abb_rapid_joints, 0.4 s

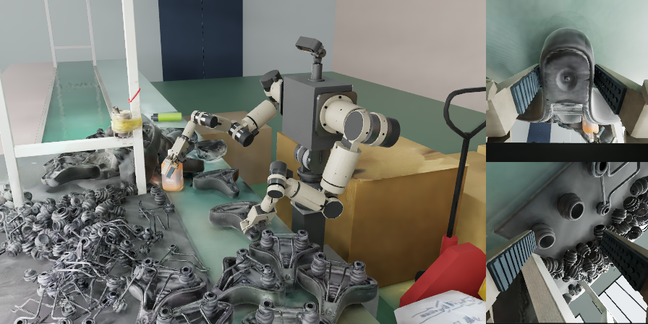R joints 151 -102 58 55 18 -73 69, 631 -214 131, 57 29 -77, 38 74 56, 71. L joints -105 -97 97 -106 -36 110 -116, 387 251 46, 2 -63 -77, 100 3 0, 56. Camera 948 1674 884, -32 -88 -34, -94 34 0
T_ROB_R: MoveAbsJ [150.8,-102.1,58.1,55.0,17.9,-73.0,69.3], vmax, fine, tool0;
T_ROB_R: g_MoveTo 70.8;
T_ROB_L: MoveAbsJ [-104.7,-97.3,96.5,-106.1,-35.6,110.0,-115.6], vmax, fine, tool0;
T_ROB_L: g_MoveTo 55.7;

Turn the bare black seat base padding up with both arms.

T_ROB_R: MoveAbsJ [150.7,-103.1,59.7,54.7,16.5,-73.4,75.4], vmax, fine, tool0;
T_ROB_R: g_MoveTo 72.3;
T_ROB_L: MoveAbsJ [-106.0,-96.3,94.5,-102.1,-39.5,108.7,-112.3], vmax, fine, tool0;
T_ROB_L: g_MoveTo 16.5;
